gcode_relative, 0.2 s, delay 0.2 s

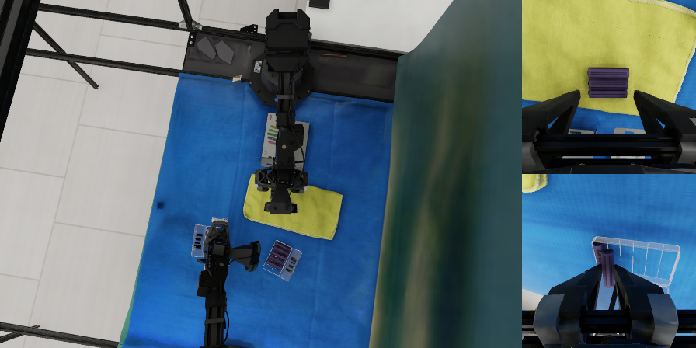R -124 -65 33, -21 33 -92, -3 -94 -33, 13. L 49 103 39, 1 -19 -98, -99 -10 1, 65. Camera 25 -94 1302, -3 18 -98, 99 16 0

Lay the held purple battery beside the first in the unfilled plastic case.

T1 G91 G1 X2.0 Y0.2 Z-0.6 A0.0 B0.0 C0.0 S5.7
T2 G91 G1 X0.2 Y-0.2 Z0.6 A0.0 B0.0 C0.0 S66.8
